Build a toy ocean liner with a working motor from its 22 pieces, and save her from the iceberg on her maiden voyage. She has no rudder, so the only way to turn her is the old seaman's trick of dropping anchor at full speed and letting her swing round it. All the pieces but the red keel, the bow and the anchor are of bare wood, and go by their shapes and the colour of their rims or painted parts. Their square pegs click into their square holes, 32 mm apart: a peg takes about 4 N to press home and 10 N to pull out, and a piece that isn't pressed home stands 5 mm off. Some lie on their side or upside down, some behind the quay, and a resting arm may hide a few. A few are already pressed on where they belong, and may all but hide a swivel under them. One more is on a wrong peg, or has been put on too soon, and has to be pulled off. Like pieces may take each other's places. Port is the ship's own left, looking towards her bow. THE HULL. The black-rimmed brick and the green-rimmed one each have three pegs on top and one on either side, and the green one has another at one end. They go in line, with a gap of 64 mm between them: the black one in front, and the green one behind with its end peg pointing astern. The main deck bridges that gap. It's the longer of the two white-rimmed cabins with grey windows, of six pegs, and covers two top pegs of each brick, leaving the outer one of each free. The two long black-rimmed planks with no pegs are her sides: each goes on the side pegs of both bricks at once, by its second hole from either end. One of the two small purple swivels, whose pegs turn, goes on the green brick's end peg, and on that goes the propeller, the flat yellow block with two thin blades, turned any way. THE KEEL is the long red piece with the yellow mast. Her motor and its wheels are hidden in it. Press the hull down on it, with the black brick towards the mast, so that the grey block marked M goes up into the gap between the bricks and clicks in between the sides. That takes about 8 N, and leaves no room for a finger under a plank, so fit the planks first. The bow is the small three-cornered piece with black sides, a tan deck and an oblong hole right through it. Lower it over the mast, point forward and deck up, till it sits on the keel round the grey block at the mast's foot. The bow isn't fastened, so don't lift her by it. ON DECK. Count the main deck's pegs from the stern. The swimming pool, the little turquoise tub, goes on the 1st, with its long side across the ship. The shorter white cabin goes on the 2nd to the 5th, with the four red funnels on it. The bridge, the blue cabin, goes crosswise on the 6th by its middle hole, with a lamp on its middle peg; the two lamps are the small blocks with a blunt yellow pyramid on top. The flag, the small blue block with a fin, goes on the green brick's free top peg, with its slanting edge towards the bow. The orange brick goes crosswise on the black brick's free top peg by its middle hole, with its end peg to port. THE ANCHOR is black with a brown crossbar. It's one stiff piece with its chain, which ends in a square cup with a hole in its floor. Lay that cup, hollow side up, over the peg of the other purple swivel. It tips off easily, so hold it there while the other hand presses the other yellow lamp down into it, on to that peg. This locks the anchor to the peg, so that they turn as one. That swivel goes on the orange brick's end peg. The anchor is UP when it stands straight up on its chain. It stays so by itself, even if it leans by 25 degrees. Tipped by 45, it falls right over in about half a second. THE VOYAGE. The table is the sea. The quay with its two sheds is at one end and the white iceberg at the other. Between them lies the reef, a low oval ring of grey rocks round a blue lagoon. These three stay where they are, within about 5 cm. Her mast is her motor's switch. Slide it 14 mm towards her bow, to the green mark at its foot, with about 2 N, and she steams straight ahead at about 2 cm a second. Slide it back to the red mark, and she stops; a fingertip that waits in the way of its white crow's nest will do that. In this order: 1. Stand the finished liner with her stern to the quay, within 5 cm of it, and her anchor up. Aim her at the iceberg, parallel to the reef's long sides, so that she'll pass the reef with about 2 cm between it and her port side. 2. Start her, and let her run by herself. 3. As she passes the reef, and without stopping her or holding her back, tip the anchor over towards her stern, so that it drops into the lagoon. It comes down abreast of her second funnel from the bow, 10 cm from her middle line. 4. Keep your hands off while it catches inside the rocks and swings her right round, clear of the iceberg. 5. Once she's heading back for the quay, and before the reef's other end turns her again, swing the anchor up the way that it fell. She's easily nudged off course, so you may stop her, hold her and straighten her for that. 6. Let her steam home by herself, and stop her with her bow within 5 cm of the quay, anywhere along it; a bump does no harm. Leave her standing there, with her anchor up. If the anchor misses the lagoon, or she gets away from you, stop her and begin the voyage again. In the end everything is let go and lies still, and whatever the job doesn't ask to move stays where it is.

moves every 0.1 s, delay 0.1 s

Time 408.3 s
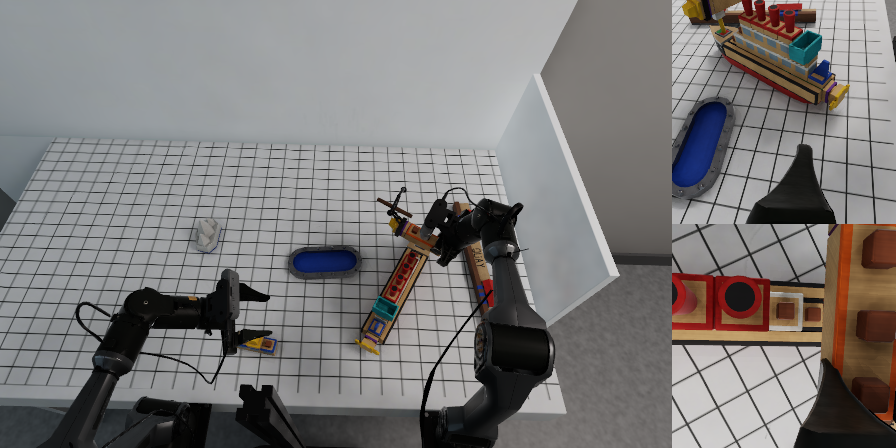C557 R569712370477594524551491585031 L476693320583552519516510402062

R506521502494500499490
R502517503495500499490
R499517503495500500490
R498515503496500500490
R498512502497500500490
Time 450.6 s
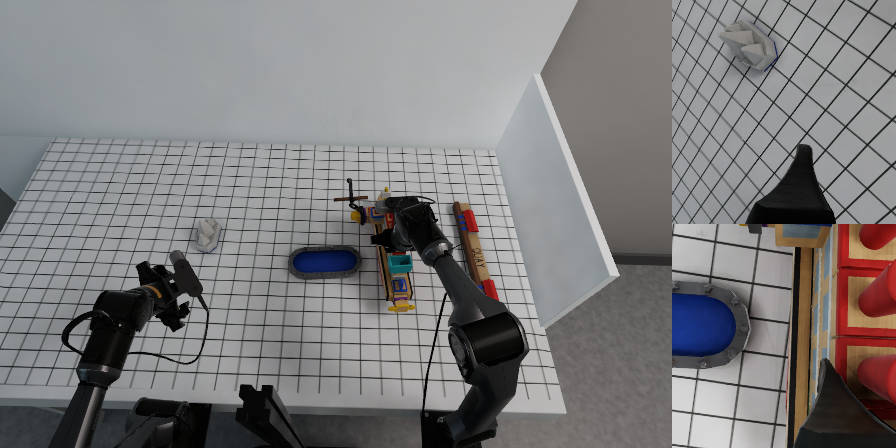C557 R546714376496594535599500512031 L424702338499584555552547429062

R509483537509483499490
R511482536510484500490
R511481535510484500490
R512481534511484500490
R512480533511484500490
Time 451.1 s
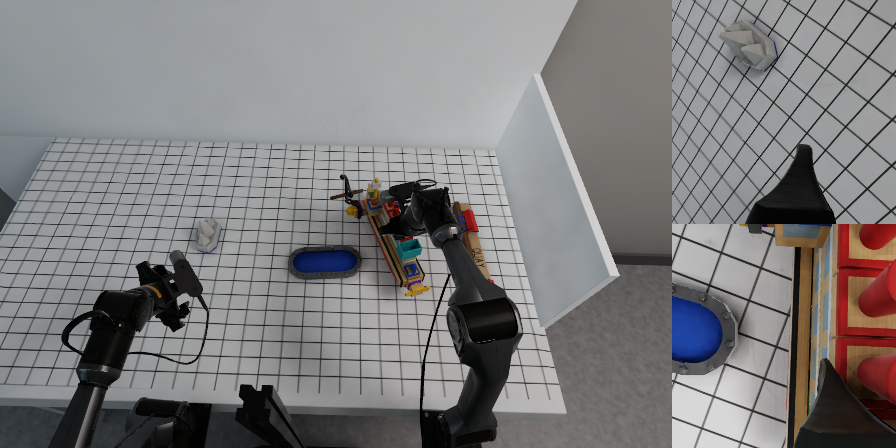C557 R549714385487593533594502533031 L424702338499584555552547429062

R512479532512484500490
R512479531512485500490
R512479530513486501490
R512480529513486501490
R512481528513486501490
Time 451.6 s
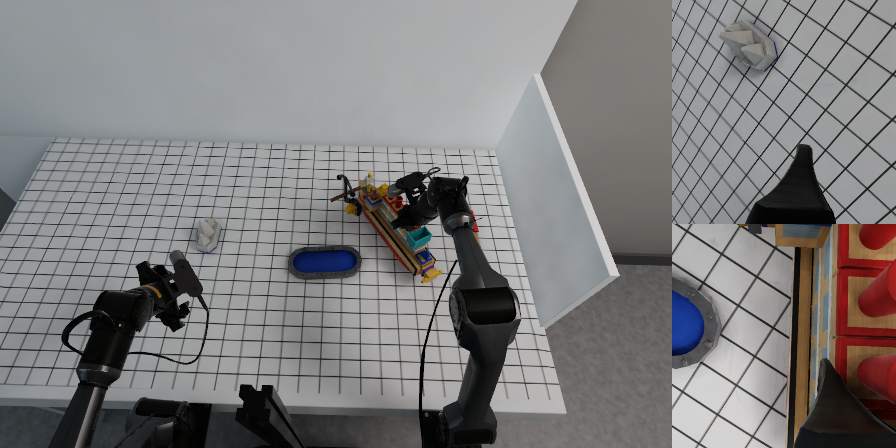C557 R553715391478592532586503550031 L424702338499584555552547429062

R512482526513486501490
R512483524513486502490
R511487520512488502490
R509489517511490502490
R507490514510492501490
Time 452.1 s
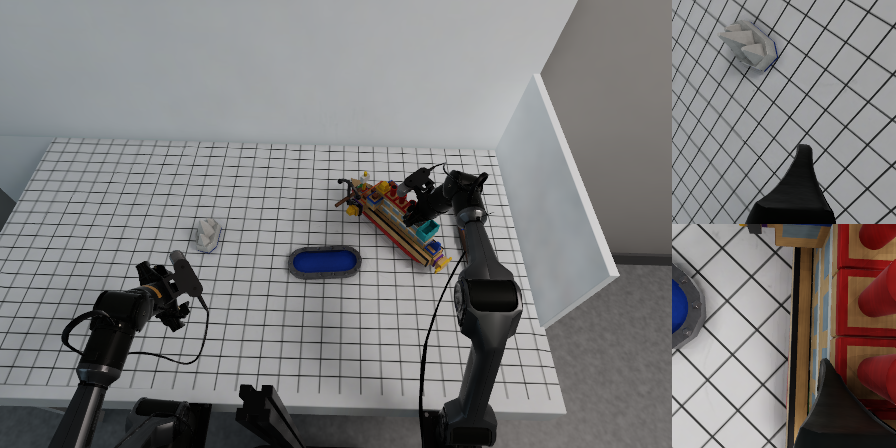C557 R557717396468590530574504567031 L424702338499584555552547429062

R504487513509495501490
R503486511509497501490
R502486510508499501490
R502488509507499501490
R503491508507500501490
